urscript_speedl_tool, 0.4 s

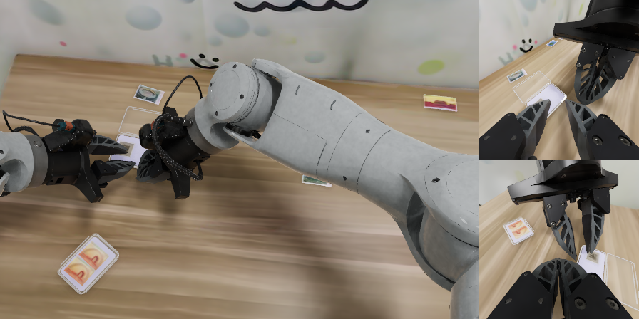R -154 748 323, -69 71 -12, -18 -1 98, 0. L -190 747 354, 61 70 36, 51 0 -86, 24. Camera 801, 0 91 43, 100 0 0

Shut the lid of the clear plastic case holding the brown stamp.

speedl(in_tool([-0.009, 0.036, -0.003, -0.25, -0.01, 0.24]), a=5) # right
rq_move(255) # right
speedl(in_tool([0.046, -0.089, 0.058, -0.26, -0.01, 0.26]), a=5) # left
rq_move(176) # left
